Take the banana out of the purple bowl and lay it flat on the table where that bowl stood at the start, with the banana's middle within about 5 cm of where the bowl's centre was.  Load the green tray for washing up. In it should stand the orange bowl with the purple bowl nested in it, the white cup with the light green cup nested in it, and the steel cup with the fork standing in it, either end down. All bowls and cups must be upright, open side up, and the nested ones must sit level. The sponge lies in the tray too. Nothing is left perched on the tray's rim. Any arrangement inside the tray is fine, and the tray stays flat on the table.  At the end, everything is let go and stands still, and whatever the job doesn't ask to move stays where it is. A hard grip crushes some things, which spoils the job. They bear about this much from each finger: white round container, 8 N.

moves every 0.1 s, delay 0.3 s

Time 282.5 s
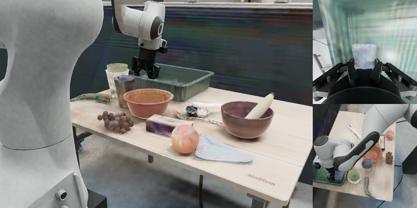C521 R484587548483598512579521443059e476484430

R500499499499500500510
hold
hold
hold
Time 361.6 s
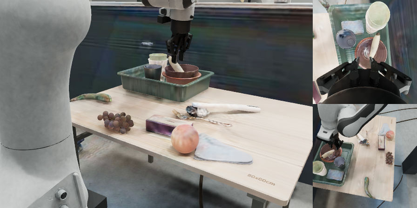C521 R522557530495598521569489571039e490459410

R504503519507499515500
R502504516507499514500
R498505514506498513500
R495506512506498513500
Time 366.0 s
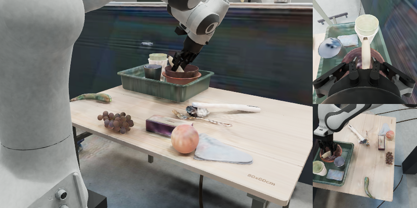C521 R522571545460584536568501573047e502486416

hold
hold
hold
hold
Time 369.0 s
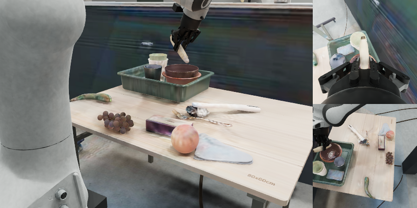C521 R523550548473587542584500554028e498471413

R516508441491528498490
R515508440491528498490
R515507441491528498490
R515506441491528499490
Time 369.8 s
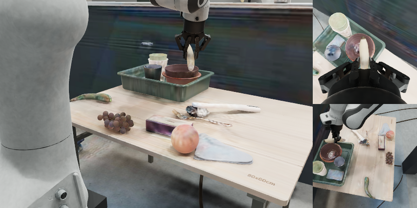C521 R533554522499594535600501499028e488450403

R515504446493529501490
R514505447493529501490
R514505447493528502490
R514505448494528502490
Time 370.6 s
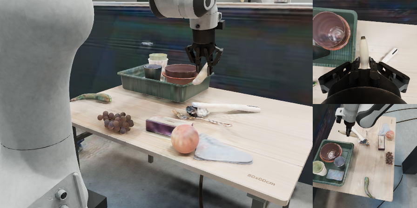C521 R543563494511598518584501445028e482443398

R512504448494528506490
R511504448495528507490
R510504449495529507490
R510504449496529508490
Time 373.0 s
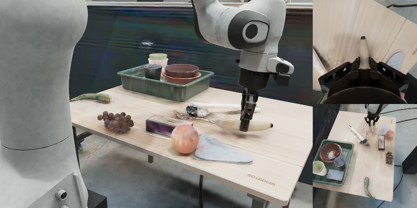C521 R561586433492600500475498403028e491443390

R506505507503502501490
R506503506502501501490
R506501506502501501490
R507499507502501501490
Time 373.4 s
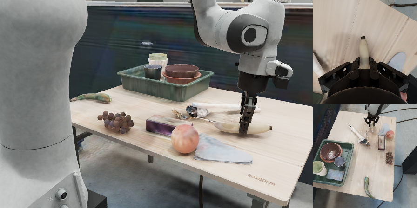C521 R561587433492600500475498403028e492444391

R507499507503501501490
R507499507503501501490
R505500505
R504500503
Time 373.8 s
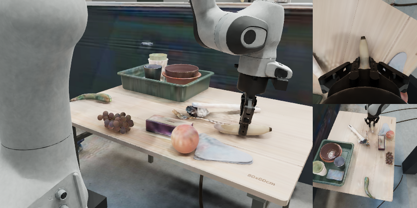C521 R561588433492600500474498403028e493445391

hold
hold
R498500500
R497499499
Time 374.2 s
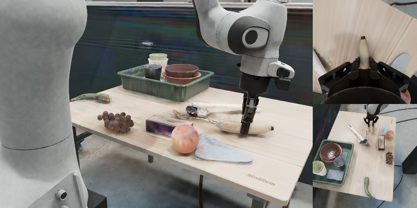C521 R562588434492600502473500404028e493445391

R497499499
R498499499
R498499499
hold
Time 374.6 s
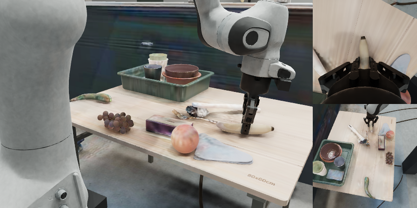C521 R563588435492600503474501404028e494446391

hold
hold
R500498500500500500522
R500498500500500500522
R500498500500500500522
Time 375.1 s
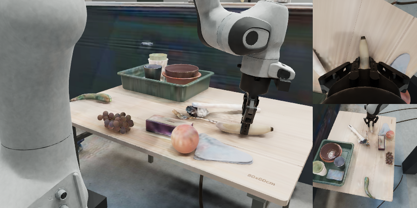C521 R562589434491600503474500404028e494446391

R500498500500500500515
R500499499500500500507
hold
hold
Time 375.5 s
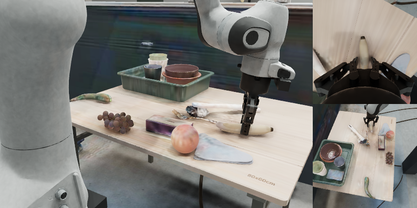C521 R562588435491600503474500403047e494446391

hold
hold
hold
hold
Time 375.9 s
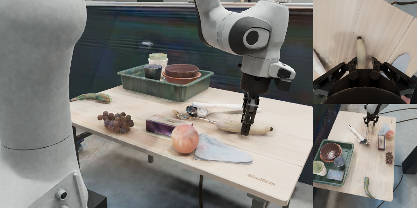C521 R562588434491600503474500404050e494446391

hold
R499494499
R500489499
R501480499
R502473498
R496471504499502499500
R490472509498503498500
R482479517497504497482
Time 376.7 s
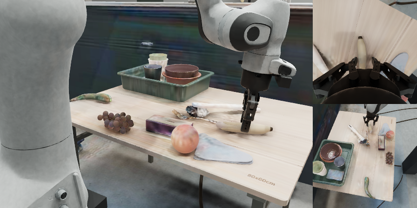C521 R562585435490599503474501404050e492444390

R474486522496505496482
R470493524495506496484
R469497524495507495493
R479499515496505495500
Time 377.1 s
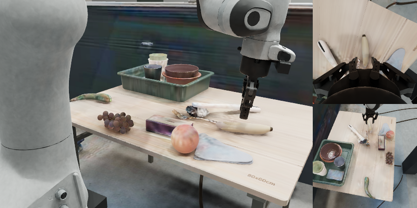C521 R561577439491599505472502404043e489441388

R484500512497505494500
R488501510498505494500
R490502509498506494500
R491502508498505494500
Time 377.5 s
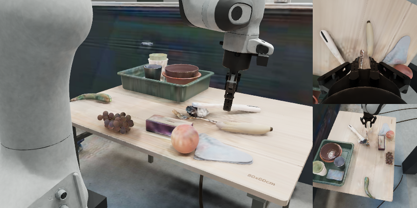C521 R552575447492600502468500405031e484439390

R494505506498504494500
R496507504498504494500
R498509503498504494500
R499511503498504494500
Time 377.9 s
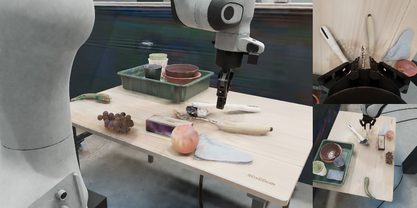C521 R548575450493600502465499406031e482439391

R500512503498503494500
R500514504498503494500
R501513503499503495500
R503512502499502495500
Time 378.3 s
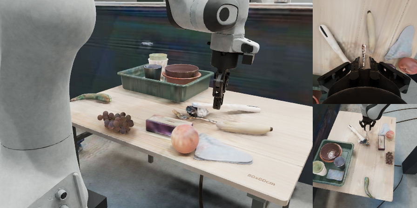C521 R546576452495600501463499407031e481439392

R504510501499502495500
R504508502499502495500
R504508502499502495500
R504507502499502496500
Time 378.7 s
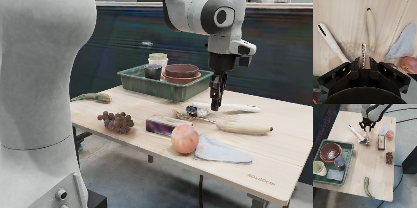C521 R545578452496600501462499408031e481439393

R503507501499501497500
R502505500
R502503500
hold
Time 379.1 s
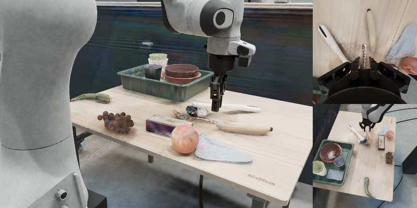C521 R545579453498600500461500408031e481439393

hold
hold
hold
hold
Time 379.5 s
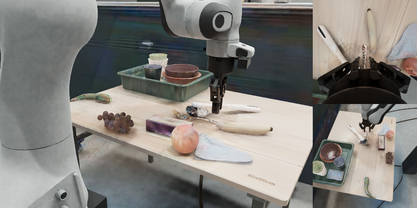C521 R546580452500600500460500408031e481440395

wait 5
R499507501
R498515501500499500500
R497520501
R497523501
R498523501
R499521501
R499518502
R500513502
R500512503
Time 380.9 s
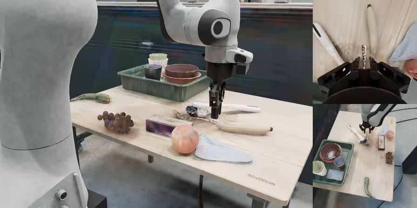C521 R545584452500600499461499408031e482442396

R501511503
R501512503
R501513503
R501511503
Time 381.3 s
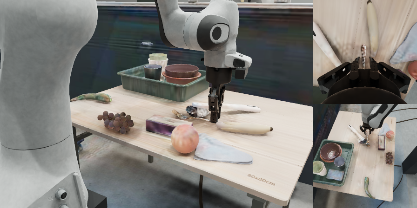C521 R545588452501600499461499408031e483444398

R501509504
R501507504
R502506504
R502506504
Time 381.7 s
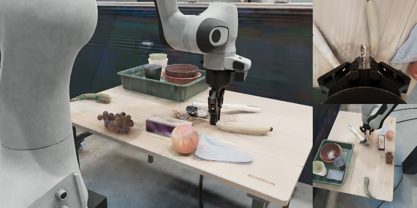C521 R545589452501600498461499408031e484444399

R502506504
R501506503
R501504502
R501503501
R501503501
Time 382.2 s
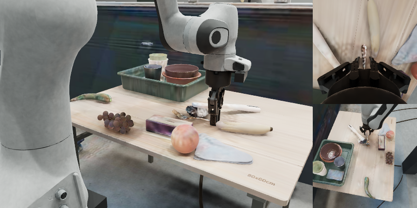C521 R545590452500600499461499408031e484445399

R500503500
R500503500
R500503500
R500503500
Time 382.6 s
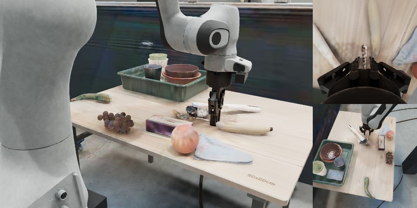C521 R545590453500600500460500408031e485445399

R500503500
R500503500
R500503500
R500503500
R500503500500499500469
R500503500500499500469
R500503501500499500471
R500503501500499500480
R499504501500499500487
R499504500500500500487
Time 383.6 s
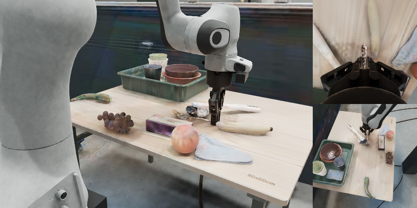C521 R545590452499600500461500408017e485445399

R499504500499500500487
R499504500
R499504500
R499504500
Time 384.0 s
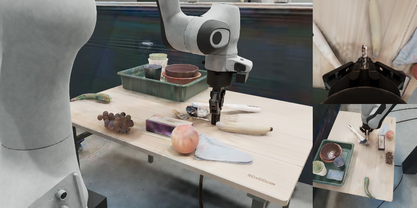C521 R546590453500600500461500408014e485445399

R499504500
R499504500
R499504500
R499504500
R499504500
R499504500
R499504500
R499504500
R499504500
R499504500
R499504500
R499504500
R499504500
R499504500
R496495496
R494487491
R491478489
R488469486499500499490
R485459489498499496490
R483450492496499493490
R477438503494499488490
R472430513492499484490
R468426521490499480490
R468425524490499479490
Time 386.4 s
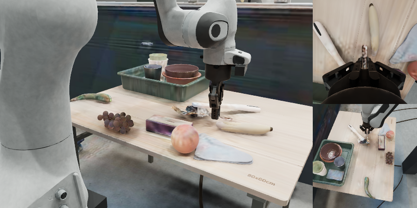C521 R545585453503600500463501407014e482442397

R471426524490500477490
R477427523490500476490
R483431524491501475490
R486435526491501475490
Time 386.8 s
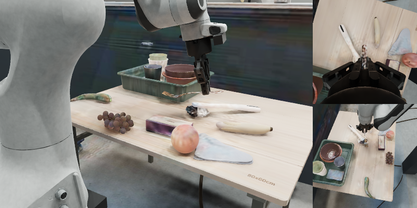C521 R539569462521598494468501405014e470436393

R489444524493502477490
R492452523494502478490
R494459522494503479490
R495464523495503479490
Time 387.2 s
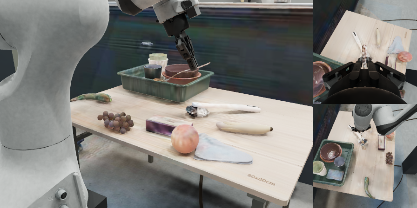C521 R530552474542590488473499404014e462432390

R495468526495503479490
R495470529495502479490
R495471531496502479490
R495471533496502479490
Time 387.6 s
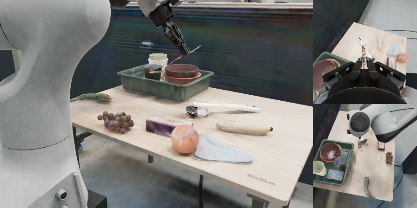C521 R523542484558580484475499403014e457434394

R495470534497502478490
R495469534497502478490
R495468535498502478490
R495467535498502478490
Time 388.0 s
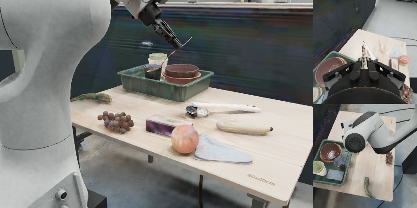C521 R518538495569570482478497402014e453438402

R495465536499502477490
R494464537499502477490
R493463538500502477490
R493463537500502477490
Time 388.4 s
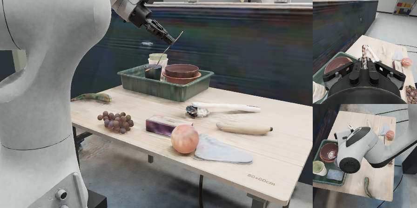C521 R513536505579558482480496402014e448445411

R497465527501502481490
R499465524502502482490
R500464521502502482490
R501462520502503483490
